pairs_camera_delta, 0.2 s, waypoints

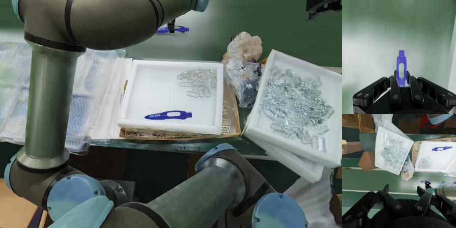R 316 -191 426, 11 -6 99, -99 -6 11, 88. L 4 -392 1008, 6 42 91, -2 91 -42, 30. Camera 761, -5 -42 -90

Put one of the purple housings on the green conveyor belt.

L: position x=-1 y=+3 z=+7 grip=-30
